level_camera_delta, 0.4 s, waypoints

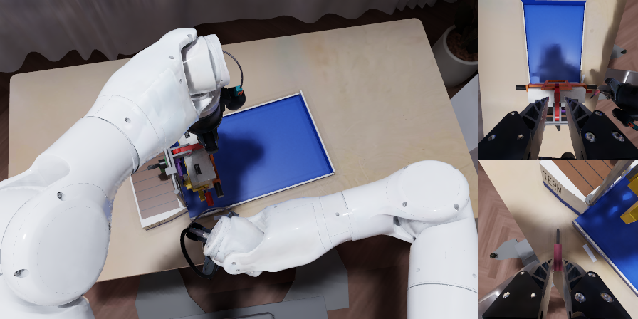R -55 949 109, -25 96 11, 39 0 92, 12. L -72 758 305, 0 100 -1, 31 -1 -95, 23. Camera 999, 0 95 32, 100 0 0

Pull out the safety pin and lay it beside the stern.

R500512496499498499488 L499499502501500500501
